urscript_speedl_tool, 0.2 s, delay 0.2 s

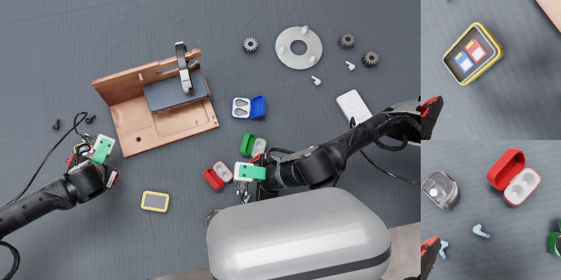R 97 922 122, -45 89 0, 11 6 99, 98. L -297 969 172, -20 93 32, 89 31 -33, 99. Camera 1024, 0 97 25, 100 0 0

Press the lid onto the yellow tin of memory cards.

speedl(in_tool([0.000, 0.000, 0.000, 0.00, 0.00, 0.00]), a=5) # right
rq_move(0) # right
speedl(in_tool([-0.018, 0.080, -0.055, -0.06, 0.26, -0.15]), a=5) # left
rq_move(0) # left
